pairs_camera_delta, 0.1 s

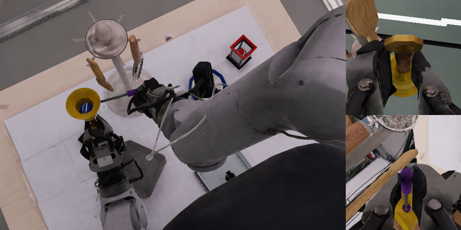R -63 -50 871, -44 -35 82, 22 85 48, 10. L -182 13 933, -26 -95 -18, -96 28 -7, 14. Camera 1134, 0 -21 -98

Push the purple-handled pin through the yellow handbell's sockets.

R: position x=-2 y=+1 z=+0 grip=-10 | L: position x=+0 y=+0 z=+0 grip=-14
